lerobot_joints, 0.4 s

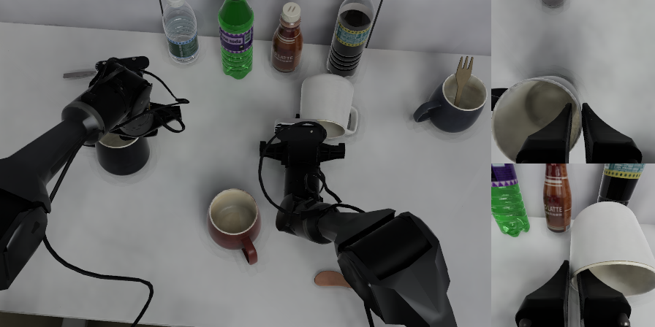R joints 35 138 -70 47 -50 -26, 500 -79 43, 94 2 -34, 4 -100 6, 8. L joints -18 119 -88 12 53 -42, 439 197 77, 21 8 -98, 27 -96 -2, 11. Camera 21 -24 948, 39 4 -92, 10 -100 0
{"right_j1.pos": 35.2, "right_j2.pos": 137.6, "right_j3.pos": -69.7, "right_j4.pos": 46.7, "right_j5.pos": -50.1, "right_j6.pos": -25.9, "right_grip.pos": 8, "left_j1.pos": -17.8, "left_j2.pos": 118.9, "left_j3.pos": -88.3, "left_j4.pos": 11.8, "left_j5.pos": 52.6, "left_j6.pos": -41.9, "left_grip.pos": 11}

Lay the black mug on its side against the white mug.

{"right_j1.pos": 34.9, "right_j2.pos": 138.1, "right_j3.pos": -69.6, "right_j4.pos": 47.0, "right_j5.pos": -49.4, "right_j6.pos": -25.5, "right_grip.pos": 0, "left_j1.pos": -13.2, "left_j2.pos": 112.0, "left_j3.pos": -81.4, "left_j4.pos": -1.3, "left_j5.pos": 52.8, "left_j6.pos": 0.6, "left_grip.pos": 0}
